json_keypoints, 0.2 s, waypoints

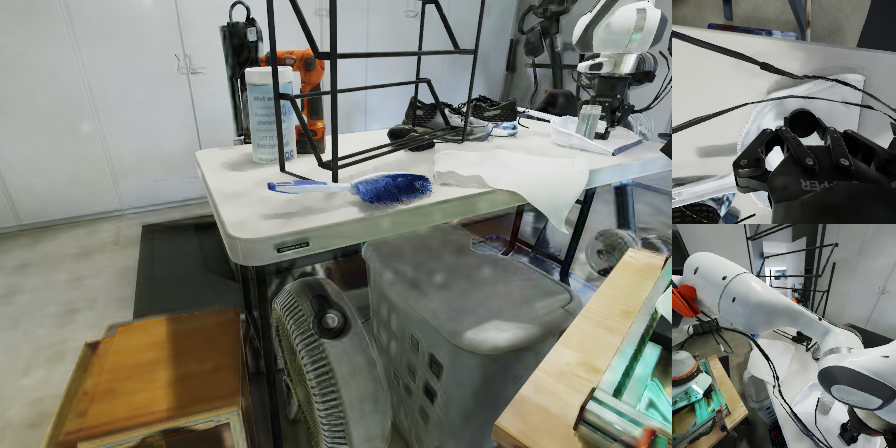R 657 363 13, -1 0 -100, -22 -98 0, 49. Camera -636 51 253, 59 68 -43, 75 -66 -1
{"arm": {"points": [657.4, 363.3, 133.4, 664.4, 397.1, 13.4, 649.2, 329.4, 13.5]}}

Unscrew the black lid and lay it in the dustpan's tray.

{"arm": {"points": [656.9, 362.6, 135.1, 659.4, 376.7, 15.0, 652.9, 347.9, 15.2]}}
